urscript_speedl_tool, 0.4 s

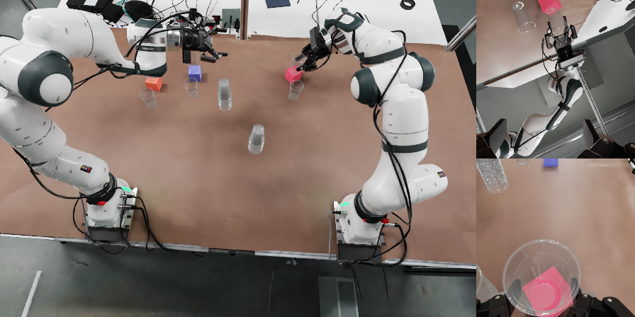R 313 1018 952, -67 74 2, 2 -1 100, 64. L -32 745 802, 98 18 12, -3 -41 91, 90. Camera 1124, 1 92 39, 100 -1 0

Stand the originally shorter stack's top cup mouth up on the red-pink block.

speedl(in_tool([-0.001, 0.000, 0.001, 0.00, 0.00, 0.00]), a=5) # right
rq_move(1) # right
speedl(in_tool([-0.002, 0.000, -0.001, 0.00, 0.00, 0.00]), a=5) # left
rq_move(1) # left
